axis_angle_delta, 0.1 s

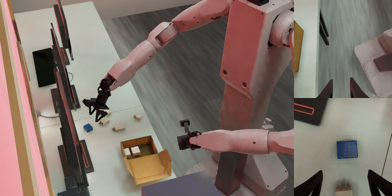R 607 -539 81, 49 -6 -87, -9 -100 1, 64. L 387 -53 132, -28 -60 -75, -91 41 1, 23. Base. Head -44 60. Camera 1360 852 1548, -48 -59 -65, -78 63 0

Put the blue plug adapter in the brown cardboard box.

right position: 0.4 -0.6 -0.6; rotation: 0.05 0.00 -1.00 1.2; gripper: 6.5
left position: 0.0 0.0 0.0; rotation: 0.84 0.08 -0.53 0.1; gripper: 2.4
base: 0.0 0.0 0.0
